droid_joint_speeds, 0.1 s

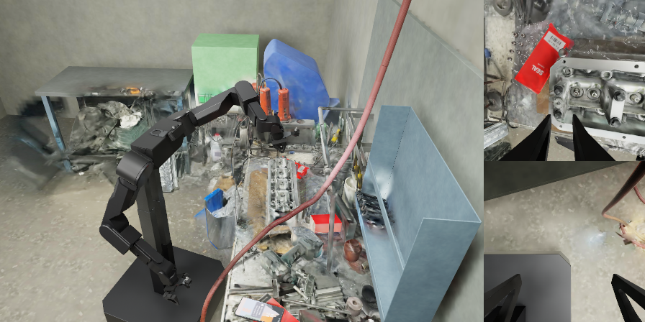R joints 23 8 -3 -79 -7 4 30, 313 -271 -328, 44 0 -90, 0 -100 0, 99. L joints 113 -45 -113 99 102 71 -73, 605 325 227, 20 25 -95, 37 -92 -16, 23. Torso joints 12. Base. Camera 986 -1185 1214, -30 77 -56, 93 37 0

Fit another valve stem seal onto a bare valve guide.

[0.00, 0.00, 0.00, 0.00, 0.00, 0.00, 0.00, 0.01, 0.10, -0.42, -0.09, 0.00, -0.06, -0.44, 0.03, 0.76, 0.000, 0.000, 0.000, 0.00]
